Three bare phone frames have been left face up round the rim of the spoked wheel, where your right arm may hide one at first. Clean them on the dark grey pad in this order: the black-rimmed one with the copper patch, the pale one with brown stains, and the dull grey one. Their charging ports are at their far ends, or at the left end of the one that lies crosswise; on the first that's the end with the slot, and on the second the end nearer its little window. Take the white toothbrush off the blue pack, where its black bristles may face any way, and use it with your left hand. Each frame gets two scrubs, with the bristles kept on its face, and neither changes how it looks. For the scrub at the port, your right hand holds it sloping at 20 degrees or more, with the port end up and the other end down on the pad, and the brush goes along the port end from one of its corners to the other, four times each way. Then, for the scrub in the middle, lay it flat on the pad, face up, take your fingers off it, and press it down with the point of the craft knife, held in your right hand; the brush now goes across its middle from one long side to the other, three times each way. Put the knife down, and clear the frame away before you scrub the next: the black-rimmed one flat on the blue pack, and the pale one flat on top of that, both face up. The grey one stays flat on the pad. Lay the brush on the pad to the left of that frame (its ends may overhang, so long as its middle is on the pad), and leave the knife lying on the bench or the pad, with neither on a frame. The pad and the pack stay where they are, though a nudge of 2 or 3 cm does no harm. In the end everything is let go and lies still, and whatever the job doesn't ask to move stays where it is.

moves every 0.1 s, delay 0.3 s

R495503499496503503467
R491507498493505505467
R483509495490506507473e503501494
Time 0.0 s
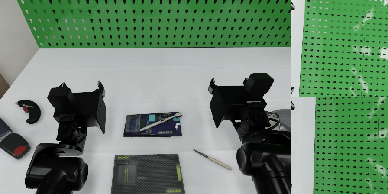C546 R570602378497500600600500503108e565596239 L448600371495484599600495504108e447599237

R483513494487508509491e503501496
R480512494486508510500
R481512494486509510500
R478510495486509510500e499498509
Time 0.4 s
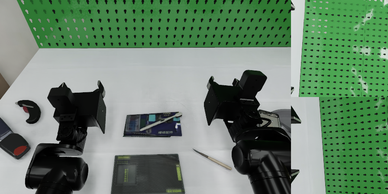C546 R566605378505512599599509494075e565596238 L448600371495484599600495504108e447599237

R478508497487509510500e502497513
R480507498488509510500
R480508498487508510500
R478510497486508510500e500494520
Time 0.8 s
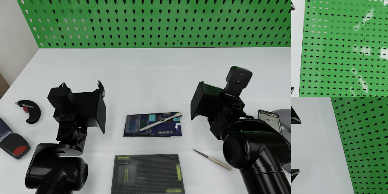C546 R559612374516535592595519477075e564596239 L448600371495484599600495504108e447599237

R478509498487509510500
R481508498488509509500
R480508498487509510500
R478508498487509511500e501489525
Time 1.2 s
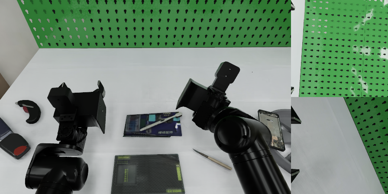C546 R551618372521555581588526459075e563594246 L448600371495484599600495504108e447599237

R480508499487509510500
R482508499487509509500
R481508499487510510500
R478507499487509510500
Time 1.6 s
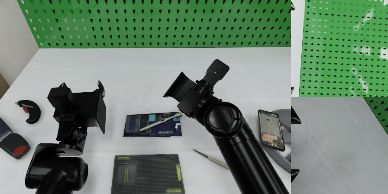C546 R544623369522573564577527442075e562590254 L448600371495484599600495504108e447599237

R480507499487509510500
R481507499488509509500
R484506499489508508500
R489502501492506506500
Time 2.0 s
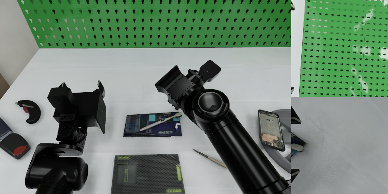C546 R536628367518587545564524427075e561585263 L448600371495484599600495504108e447599237

R491501502494505504500
R491502500495504504500
R493502500495504504500
R494501500495504503500
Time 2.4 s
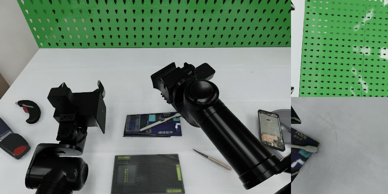C546 R530632366513595530554519418075e560580271 L448600371495484599600495504108e447599237

R496499501497502501500
R496499501498502502500
R495501500497503503500
R494503499496503503500e501489510
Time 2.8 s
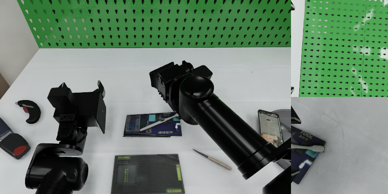C546 R527634365509597522548515414075e559576275 L448600371495484599600495504108e447599237

R496500501498501502500
R502497503
R503498503
hold
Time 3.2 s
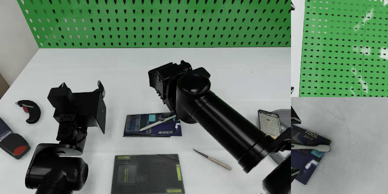C546 R525635364506598517545512412075e559574277 L448600371495484599600495504108e447599237

hold
hold
hold
R499503500500501500460
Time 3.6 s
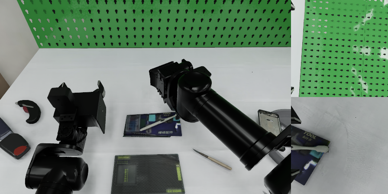C546 R525634365506598517545513412075e560573278 L448600371495484599600495504108e447599237

R500506500500501500460
R500506500500501499466
R500506500500501499485e504494506
R499507500500501500495e505493507
R504504503
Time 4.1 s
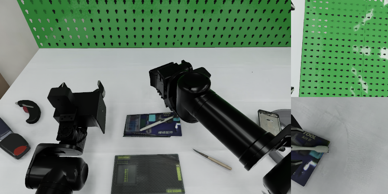C546 R525636365506598517544513411042e559573278 L448600371495484599600495504108e447599237

R506504503
R502506501
R500506500
R499506500499501500500e502493506
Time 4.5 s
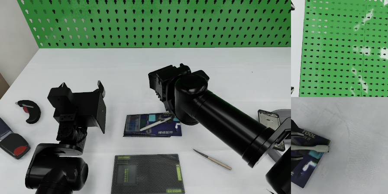C546 R525638365507598517544513411032e560571280 L448600371495484599600495504108e447599237

R499507500e502492506
R504503503
R505504503
R502507500
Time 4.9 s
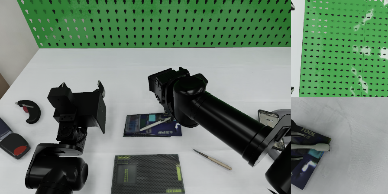C546 R524642364506599516543512411032e560570281 L448600371495484599600495504108e447599237

R500505499
R498505499
R498507499e501495504
R499505499e502494505
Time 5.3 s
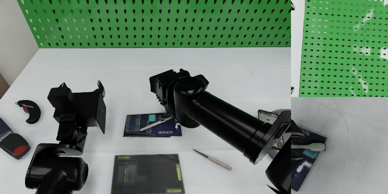C546 R526643365507598516542512410032e559569282 L448600371495484599600495504108e447599237

R503500503
R505499504
R502502501
R500503500
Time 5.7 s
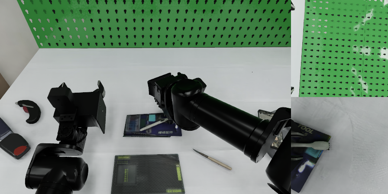C546 R525646364506599516543512410032e559568282 L448600371495484599600495504108e447599237

R499503500
R498502500
R499502500e502495504
R499502500e503495504
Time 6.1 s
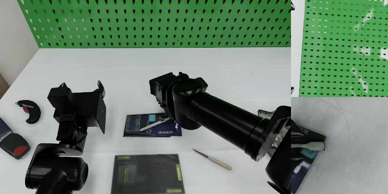C546 R526646365507598516542512410032e559567283 L448600371495484599600495504108e447599237

R500500500
R500500500
hold
hold
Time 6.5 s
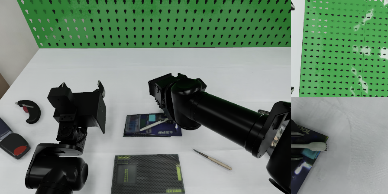C546 R525647365507598516543512410032e559566284 L448600371495484599600495504108e447599237

R500499500
R500498500
R500498500500500500468
R501499500500500500468
R502499500500500500478
R501500500500500500492
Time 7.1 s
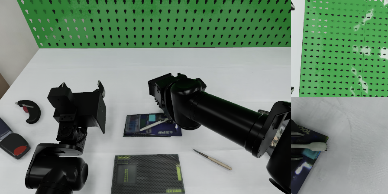C546 R525647365507598516543512410027e559566284 L448600371495484599600495504108e447599237

R501500500500500500492
R501500500500500500492
R500500500
hold
